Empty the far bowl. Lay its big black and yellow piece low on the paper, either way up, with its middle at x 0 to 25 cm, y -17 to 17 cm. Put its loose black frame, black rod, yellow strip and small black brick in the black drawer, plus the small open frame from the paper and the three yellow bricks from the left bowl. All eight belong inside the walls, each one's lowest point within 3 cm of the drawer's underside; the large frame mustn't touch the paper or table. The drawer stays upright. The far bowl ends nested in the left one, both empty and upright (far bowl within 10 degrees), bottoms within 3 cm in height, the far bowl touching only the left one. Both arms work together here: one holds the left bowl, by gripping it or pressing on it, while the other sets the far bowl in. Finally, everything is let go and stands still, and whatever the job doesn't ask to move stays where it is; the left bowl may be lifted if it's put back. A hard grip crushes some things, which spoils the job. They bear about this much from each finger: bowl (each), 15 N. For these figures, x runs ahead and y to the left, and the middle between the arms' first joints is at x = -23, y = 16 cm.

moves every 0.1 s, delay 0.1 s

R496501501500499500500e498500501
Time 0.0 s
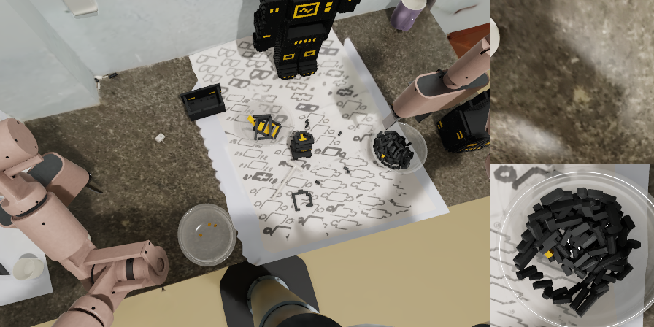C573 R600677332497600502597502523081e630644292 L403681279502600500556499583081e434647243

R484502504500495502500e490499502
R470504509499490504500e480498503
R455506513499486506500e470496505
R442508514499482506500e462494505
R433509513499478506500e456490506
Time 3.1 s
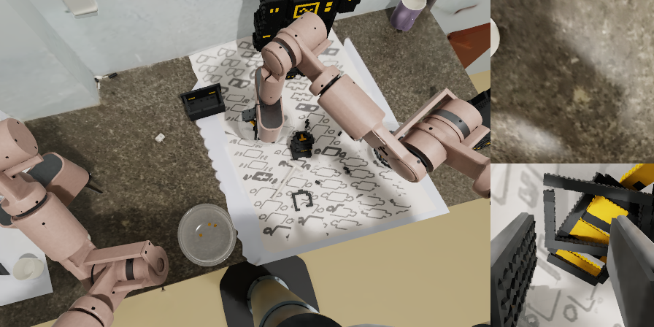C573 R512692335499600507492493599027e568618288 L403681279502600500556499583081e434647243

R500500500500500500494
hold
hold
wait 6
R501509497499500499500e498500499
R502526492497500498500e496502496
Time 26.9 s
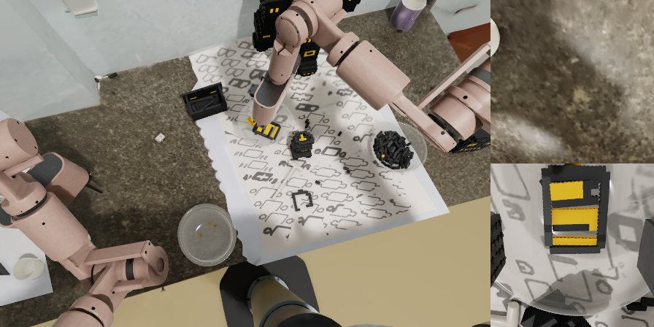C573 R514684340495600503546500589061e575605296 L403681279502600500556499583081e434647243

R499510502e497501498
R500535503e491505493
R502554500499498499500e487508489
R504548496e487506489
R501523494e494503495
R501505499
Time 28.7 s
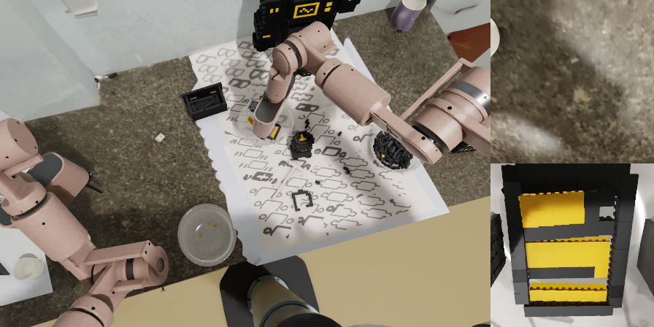C573 R515705341496600503545500589061e568606292 L403681279502600500556499583081e434647243

R500500500500499500460
R500500500500499500460
R500500500500500500460
R500500500500500500460
R500500500500500500460
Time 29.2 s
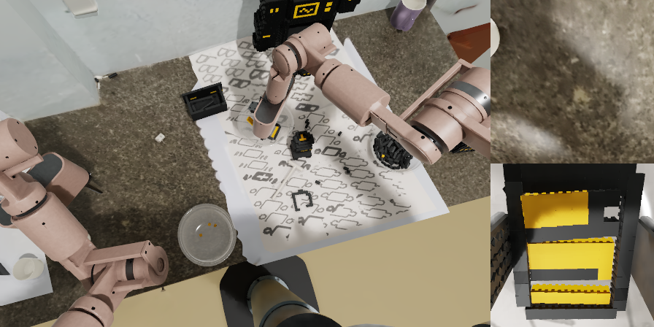C573 R515706340496600502545500590052e568606292 L403681279502600500556499583081e434647243

R500497500
R500494500
R500490500e510511504
R501488500e512513505
R502489500
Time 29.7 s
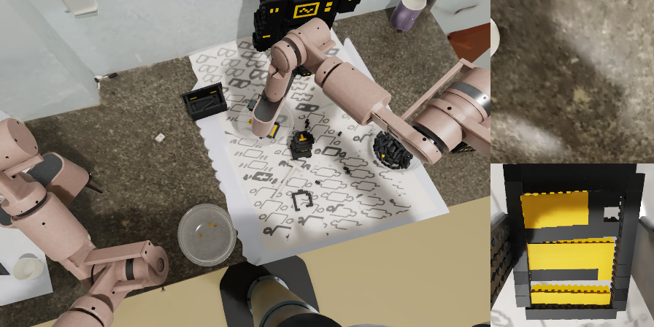C573 R514702340496600502544500590052e569607292 L403681279502600500556499583081e434647243

R502488501
R501487500
R501486500
R501487500
R501487501
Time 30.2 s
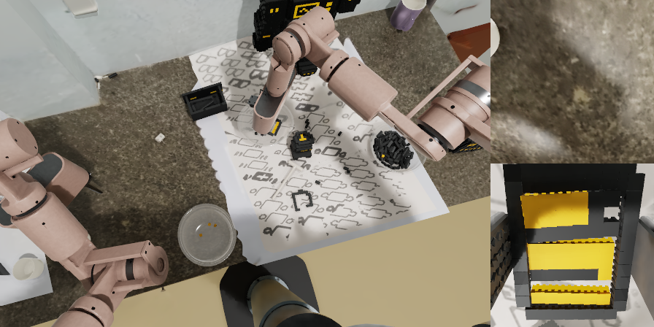C573 R515696340496600502544500590052e573609294 L403681279502600500556499583081e434647243

R500487501
R500486501
R500491500
R500497500
hold
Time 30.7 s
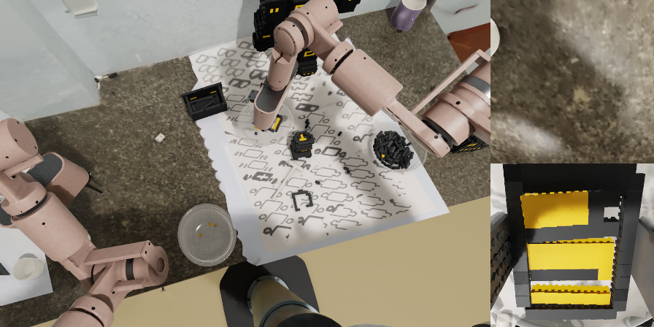C573 R515690340496600502544500590052e574608295 L403681279502600500556499583081e434647243

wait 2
R498499499501499500490e502502500
R492495495502497501490e504504501
R484493486503494502490e507507502
R481493473503490502490e510509503
R484498459502487501490e513510504
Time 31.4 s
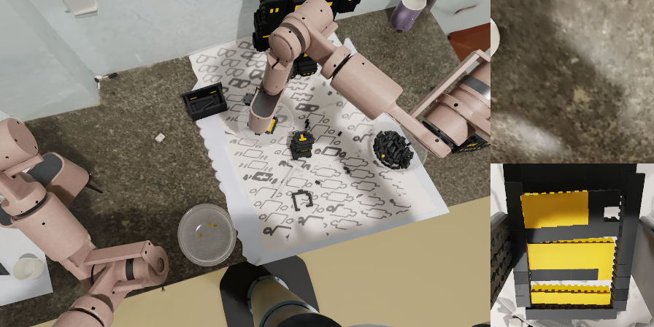C573 R510688336493600505539498592052e575609296 L403681279502600500556499583081e434647243

R492504449500485500490e514509505
R502509445498485498490e513508504
R508511450497487496490e509506503
R508509467498491497490e505503501
R504504487499496499490e503502501
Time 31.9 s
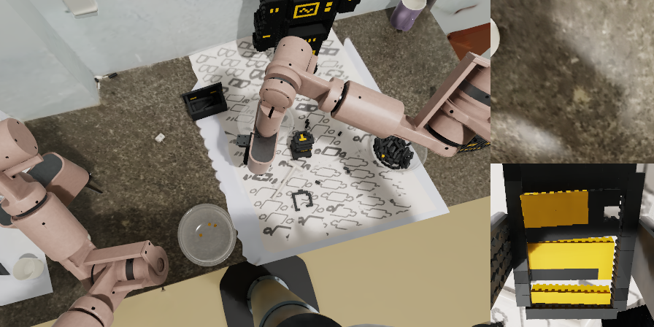C573 R508691312494600502517499599052e581613297 L403681279502600500556499583081e434647243

R501501498
hold
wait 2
R500505500
R500511500
R500514499
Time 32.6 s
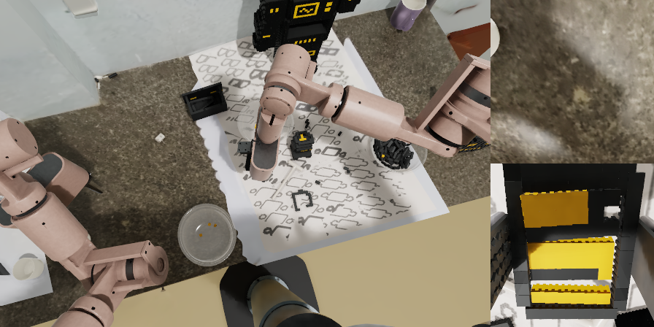C573 R508692310495600501515500599052e581614297 L403681279502600500556499583081e434647243

R500514499
R500514500
R500514500
R500513499
R500513499
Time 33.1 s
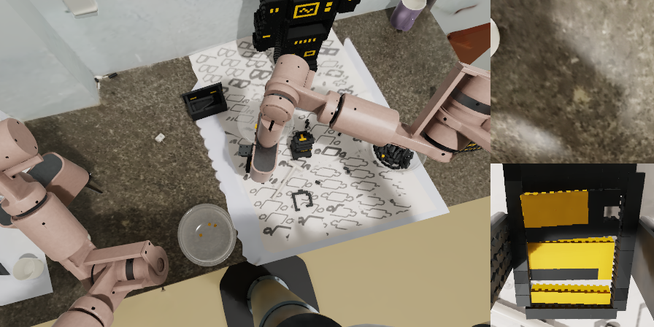C573 R509699310495600501515500599052e581617296 L403681279502600500556499583081e434647243

R500514500
R500514500
R500510499
R500507499
R500503500500500500514
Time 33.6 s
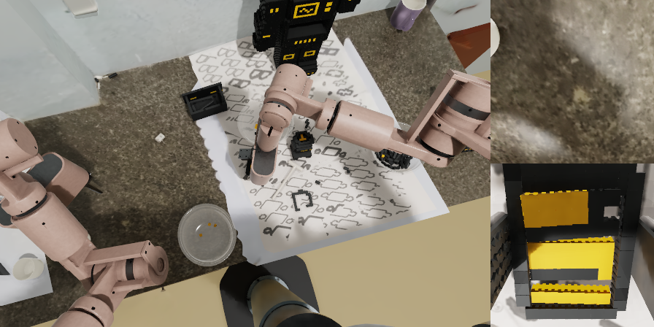C573 R509705310495600501515500599052e581620295 L403681279502600500556499583081e434647243

R500501500500500500511
R500500500500500500506
hold
hold
hold
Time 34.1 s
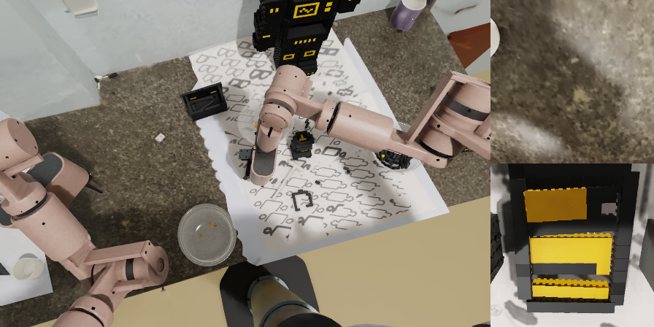C573 R509706310495600501515500599063e581620295 L403681279502600500556499583081e434647243

hold
R500495500
R500490500
R501488501
R500488500
R500488500500500500460
R500487501500500500460
R500487501501501500480
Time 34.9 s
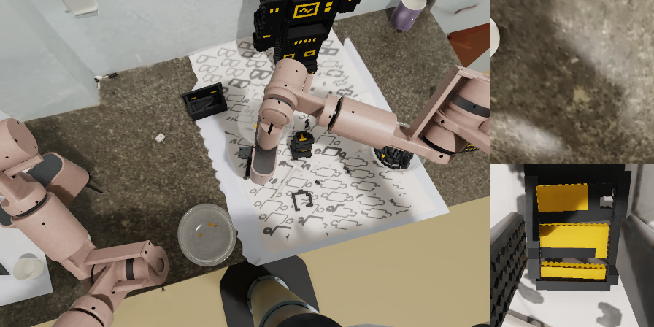C573 R509701309495600501514500599041e581618296 L403681279502600500556499583081e434647243

R500487500501501500493
R501488500
R501488500
R500492501
R500497501
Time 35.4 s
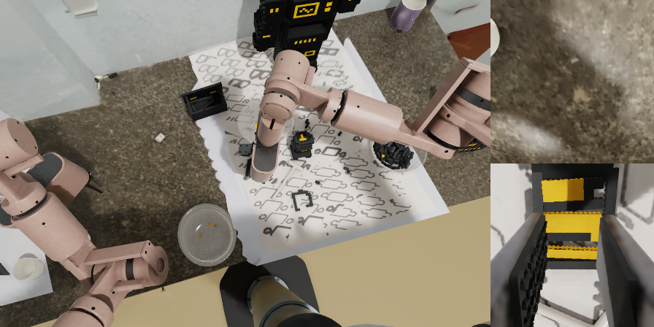C573 R509694309495600502515499599022e582615297 L403681279502600500556499583081e434647243

hold
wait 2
R501499500500498500500e502499502
R505497498502495501500e510496507
R512496495504492502500e520491513
R524499488504488501500e529487517
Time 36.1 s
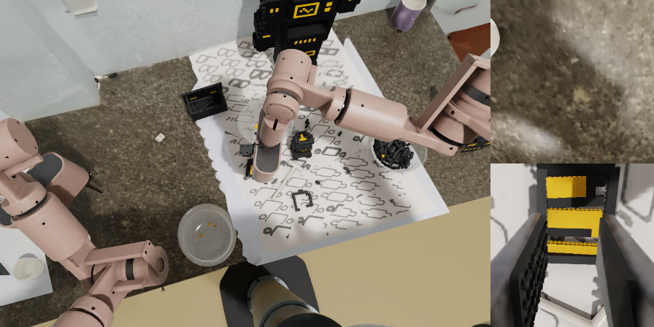C573 R510693308494600503511498599022e585613299 L403681279502600500556499583081e434647243

R537504480502486498500e534484518
R548508473500485496500e535483517
R554510469498487495500e534483515
R551509471497491495500e528485511
R535506481497494496500e518490507
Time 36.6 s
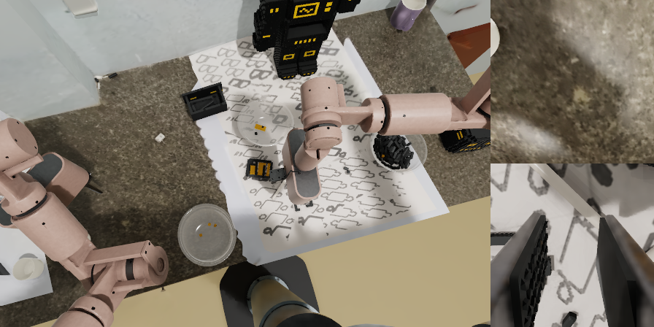C573 R530696295497600502488498599022e600606306 L403681279502600500556499583081e434647243

R515502493499497498500e507495502
R504501499
hold
hold
hold
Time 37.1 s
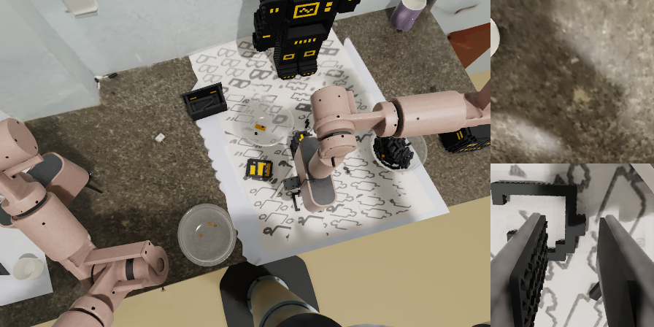C573 R536697292500600500485500599022e604605308 L403681279502600500556499583081e434647243

R501508501e500504499
R502523502e502513497
R503527502e502516497
R503515500e501509498
R501504499
hold
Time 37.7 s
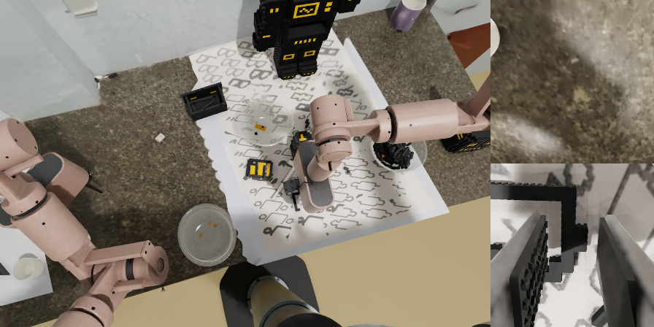C573 R537704292500600500485500599022e604609307 L403681279502600500556499583081e434647243

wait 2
R500503501
R499506502
R500506501
R500505499
R500505500
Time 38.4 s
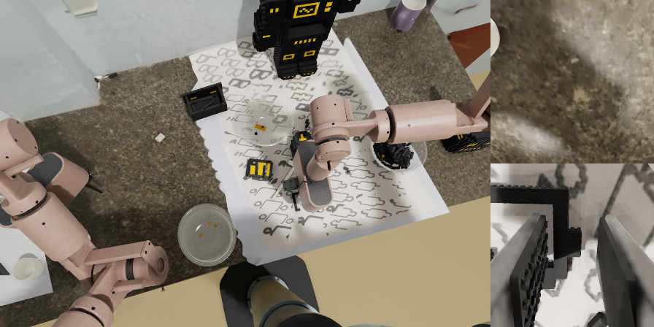C573 R537706293500600500485500599022e604609307 L403681279502600500556499583081e434647243

R500506500
R500504500
hold
R500500500500500500478
R500500499500500500478
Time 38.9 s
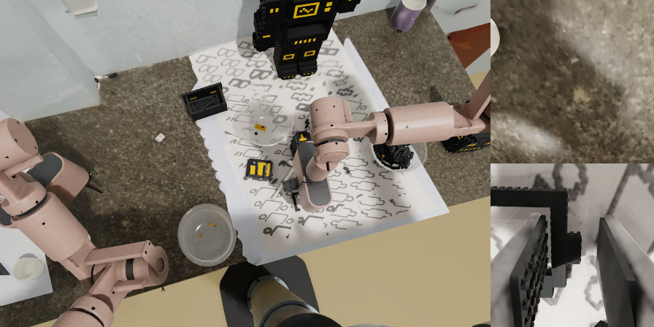C573 R537708293500600500485500599016e604610307 L403681279502600500556499583081e434647243

R500500499500500500490
R500500500500500500490
R500500500500500500489
R500497500
R500494500
R500491500
R500488500
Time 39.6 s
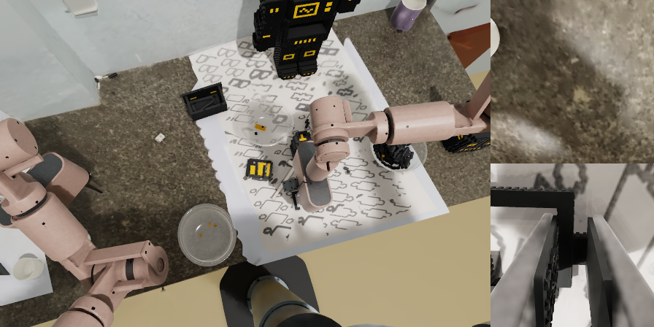C573 R537707293500600501485499599011e604610307 L403681279502600500556499583081e434647243

R500487500
R500487501
R500487501
R500487500
R500487500
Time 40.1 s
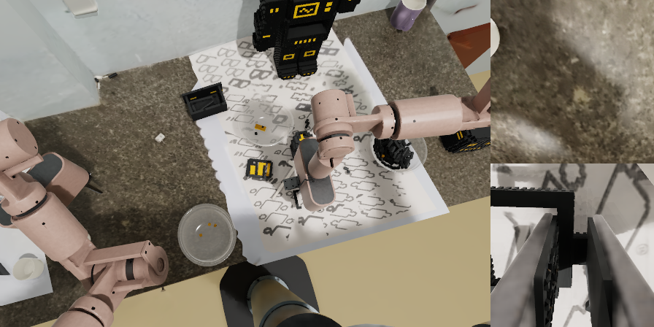C573 R537700293500600500484500599011e604606308 L403681279502600500556499583081e434647243

R500487501
R500487501
R500487500
R499487500
R499487501
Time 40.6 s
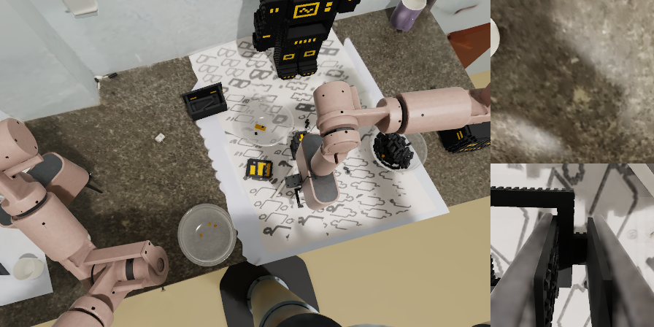C573 R537695293500600500484500599011e605603308 L403681279502600500556499583081e434647243

R500487501
R500487500
R500492500
R500497501
hold
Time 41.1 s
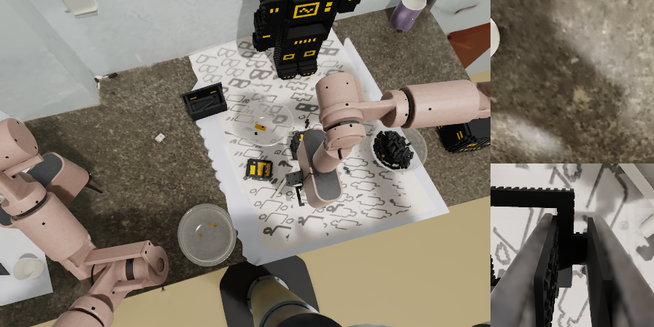C573 R537689293500600501484499599011e604599309 L403681279502600500556499583081e434647243

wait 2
R491500505501501502490e497501499
R468500518504502507490e491504498
R438498537508504514490e484507495
R415494554511506520490e477511492
R405488569514507523490e473514490
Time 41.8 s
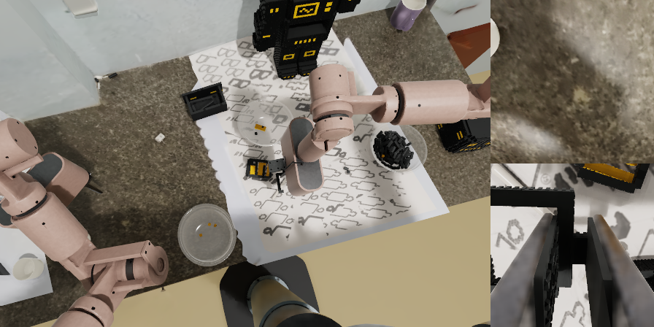C573 R520688305486599509490489599011e600601307 L403681279502600500556499583081e434647243

R406483579517507523490e469515487
R416479583519507521490e467515484
R431478580519506518490e467514483
R447481572518505514490e469513482
R462487559517504509490e471512482
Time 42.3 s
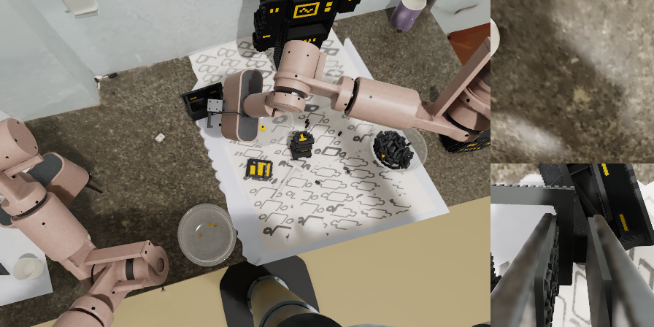C573 R481679343457581539508460591011e586607302 L403681279502600500556499583081e434647243

R474493544514502505490e476510483
R484498529510501503490e482507487
R492500516506501502490e490504492
R497501505e496501497
R499500500
